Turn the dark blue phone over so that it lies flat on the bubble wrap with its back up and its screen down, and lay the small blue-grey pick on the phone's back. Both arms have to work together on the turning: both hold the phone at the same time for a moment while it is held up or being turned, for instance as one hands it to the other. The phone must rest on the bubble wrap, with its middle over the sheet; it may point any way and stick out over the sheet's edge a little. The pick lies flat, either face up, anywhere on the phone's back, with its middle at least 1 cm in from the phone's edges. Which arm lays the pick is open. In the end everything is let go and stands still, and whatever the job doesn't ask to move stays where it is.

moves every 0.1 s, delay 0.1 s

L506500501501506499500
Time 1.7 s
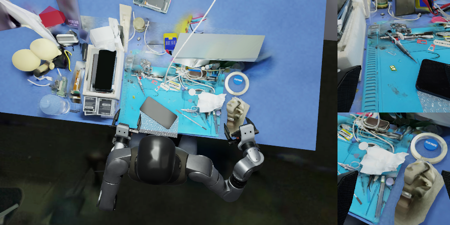C588 R559807251475557578596506527083e552801185 L456829261522528593597500477082e436799177

L511499502501511499500
L520498503502521498500
L526498503502527498500
L529500502502532498500
L530500501502533498500
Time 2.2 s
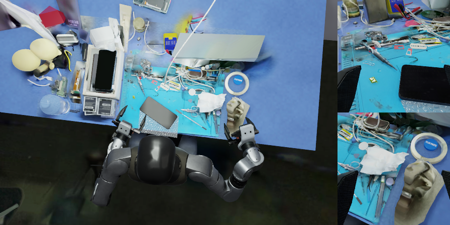C588 R559807251475557578596506527083e552801185 L465828262552523582584499446082e428802183

L527502497501534500500
L525503494501534501500
L521505490501533504500
L519505488502533506500
L517506485502533509500
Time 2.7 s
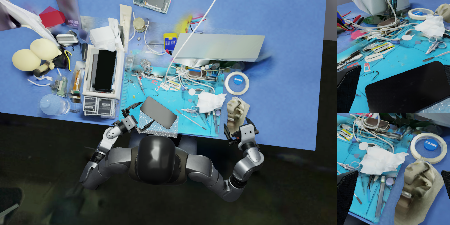C588 R559807251475557578596506527083e552801185 L477829259586523545545503411082e419806199

L515506484502533511500
L514507485502532514500
L513507487503530517500
L513508491504528521500
L513507493505527523500
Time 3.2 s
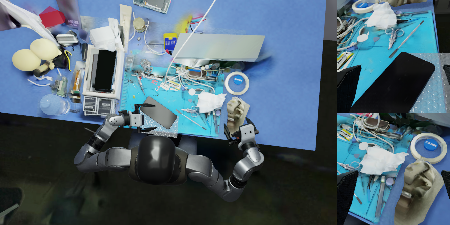C588 R559807251475557578596506527083e552801185 L484830253592540501496512401082e415806216

L511508496505524524500
L509509498504521524500
L505510500503515522500
L502510502503511519500
L500508503503506514500
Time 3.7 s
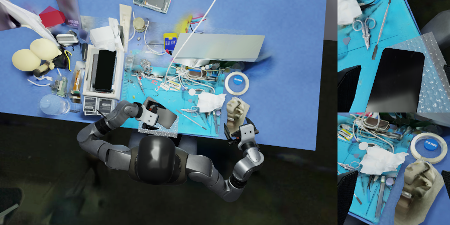C588 R559807251475557578596506527083e552801185 L488833251571567477461511409082e418805235

L500505505504504511500
L499502506503501506500
L499499507503500503500
L499498508503499501500
L500497509503499500500
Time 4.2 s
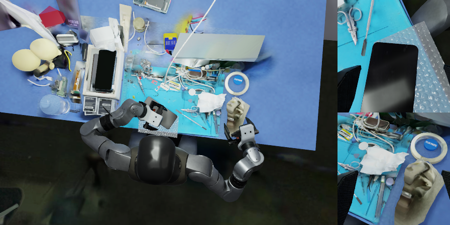C588 R559807251475557578596506527083e552801185 L488835250564573474456507411082e420805240

L500497509504499500500
L500497510504498500500
L500497510504498500500
L500496510504499500500
L500496509504499500500
L500496509504499500500
L500497509504498500500
L500497509504498500500
L500497509504499500500
L500497509503499500500
L500497509503499500500
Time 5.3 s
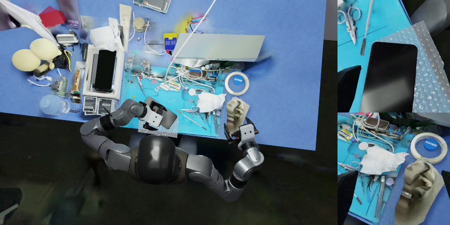C588 R559807251475557578596506527083e552801185 L488835250563573474455507411082e420805240

L500497510504498499500
L500496509504499499500
L500496509504499499500
L500496510504498500500
L500496511504498500500
L499497511504498500500
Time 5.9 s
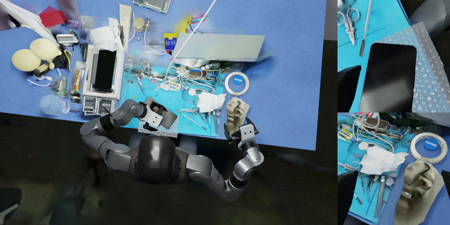C588 R559807251475557578596506527083e552801185 L488835250563573474455507411082e420805240

L500496510504498500500
L500496510504498500500
L500496510504498500500
L500496510504499499500
L500496510504499499500
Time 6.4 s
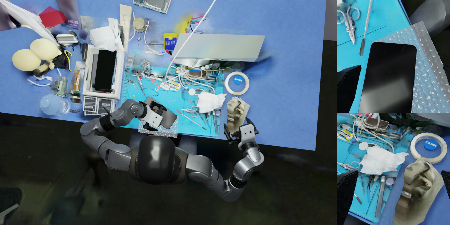C588 R559807251475557578596506527083e552801185 L488835250563573474455507411082e420805240

L500497509503499500500
L499498508503498500500
L499498507503498500500
L499499506
L499498507
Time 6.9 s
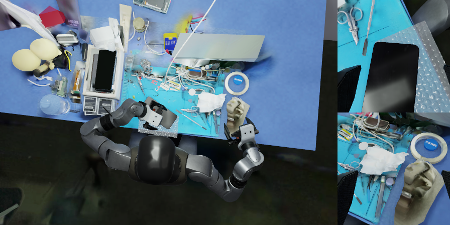C588 R559807251475557578596506527083e552801185 L488834251564573475456508411082e421805241

L499498507
L499498507
L500498506
L500498506
L499503508503501505500
L499507511505502510500
L498515513506504518500
L496521514506505523500
L495521514506504524500
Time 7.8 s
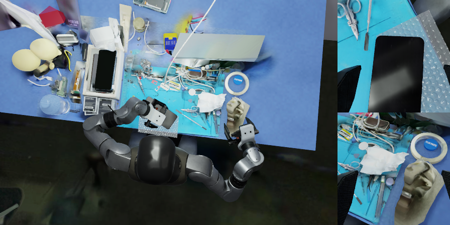C588 R559807251475557578596506527083e552801185 L489837253553581476450507414082e424804246

L494520513505503522500
L495515511504501516500
L496511510504501512500
L497506509503500507500e506492509
L499501509503499503500e503492507
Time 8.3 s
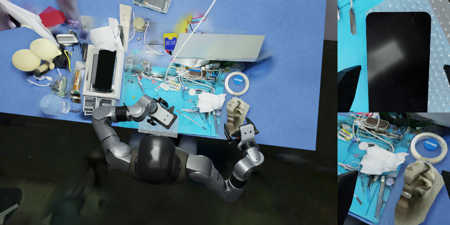C588 R559807251475557578596506527083e552801185 L487844255529593477443497418082e432801254

L500499507
L501498506
L501497507
L501497507
L501497507
L501497507
L501497507
L501497507
L501497506
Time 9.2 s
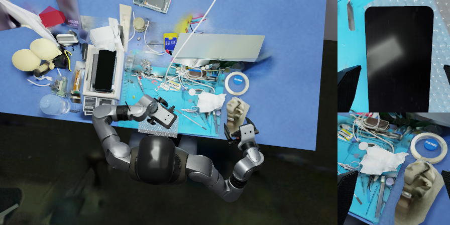C588 R559807251475557578596506527083e552801185 L487845256527594478443497418082e432800255

L501498505
L501498503
L501499503
L501499502
L501499502
L501499501
L501499501
L501499501
hold
L501499501
L501499501
hold
L501502500499501501500
L501505499498501502500
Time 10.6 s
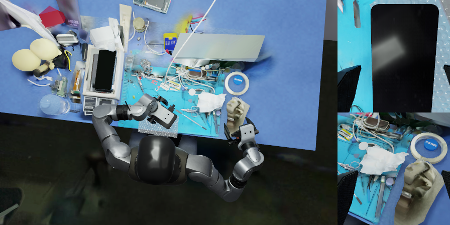C588 R559807251475557578596506527083e552801185 L487844257527594480444498417082e433800256

L501506499497501502500
L499508497497500502500
L499508497
L499509497
L500509497
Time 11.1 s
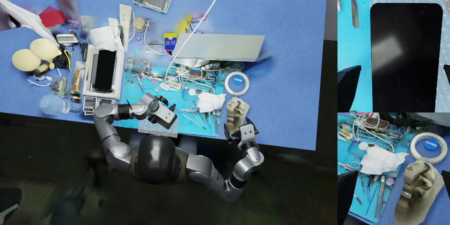C588 R559807251475557578596506527083e552801185 L487846257526594477444495417082e434800256

L500510498e501499501
L500510498e501499501
L498509497
L498506498
L499503498
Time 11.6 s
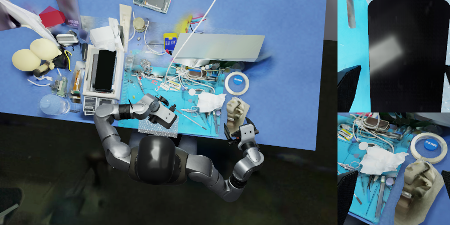C588 R559807251475557578596506527083e552801185 L488850257526594478444495417082e434801256

L499502498
L499502498
L499502498
L499502498
L499502497
L499502497
L499501498
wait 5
L500501499499501501460
L500500499499501501460
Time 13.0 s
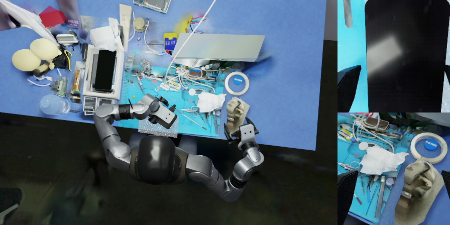C588 R559807251475557578596506527083e552801185 L487850257525594477444494417074e434801256

L500500500500500500460
L500500500500500500460
L500500500500500500460
L500490501
L500480502
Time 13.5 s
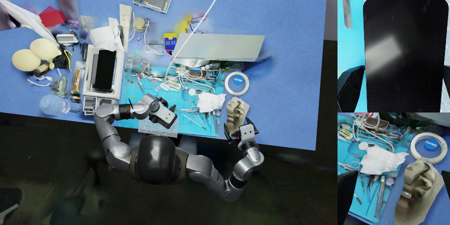C588 R559807251475557578596506527083e552801185 L487850257525594476444494417074e434800256

L502465505496496495490
L504458508492492490490
L505463509487487484490
L507470508484484479490
R493501502500498505500 L507477508482482477490
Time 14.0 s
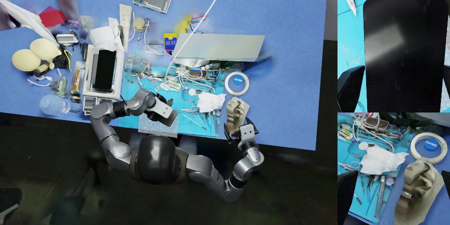C588 R559807251475557578596506527083e552802185 L488837258541585467454488412074e430798254

R486503504501495509500 L507476511482481476490e485507484
R472506508502490518500 L507476512483481476490e487506485
R462508510502487524500 L506476512482481476490
R455508512503484529500e496513511 L507476511482482476490
R452509511502482531500e494514512 L506475512483481476490
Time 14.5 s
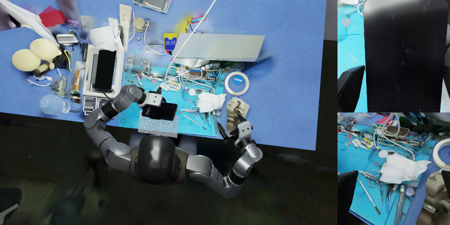C588 R549809254452546575588529539083e551806189 L489830261574556464476473407074e424803246

R451508512503482532500 L506475511483481476490
R451507513503482532500 L506474511483481476490
R450507511503482531500 L505474512483481476490
R450507511503481531500 L504474512482481475490
R450507511504481531500 L503475512482481475490
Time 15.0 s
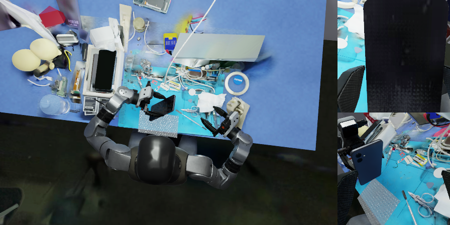C588 R529813260421512561554561558083e546813196 L492823265596520479491452413074e424810237

R451507511504481531500 L503475511482481476490
R453507510503483528500 L502476510484483477490
R454506509503484526500e485511521 L502476509485484478490
R456504506503488518500e487507514 L502478507487487481490
R457500504503491512500 L501480505489489484490
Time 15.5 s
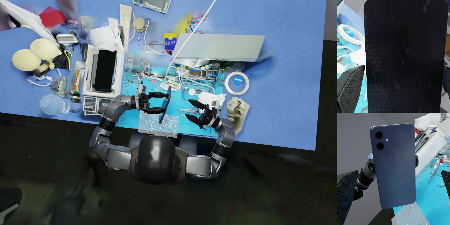C588 R511818265413476543513572568083e538820204 L493816270599488506496433426074e427816228

R465496502503495506500 L501485503493493488490
R473495502502497503500 L502487500495495490490
R484495500502498501500 L502490499498498494490
R490495499502498501500 L501492498500500496490
R494495499503498500500 L501493497501501497490
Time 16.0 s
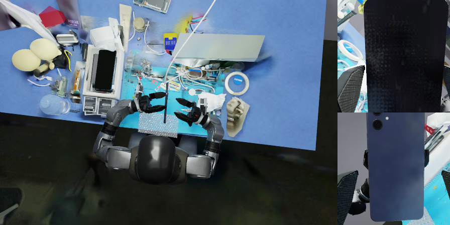C588 R502818266413472541508573568083e534821205 L493813271596479516496427432074e429819224

R495495499503498501500 L501494497501501497490
R495494499503498501500 L502494497501501497490
R495494499503498501500 L502494497501502497490
R495494499502498501500 L502494496500502497490
R495494499502498501500 L502495496
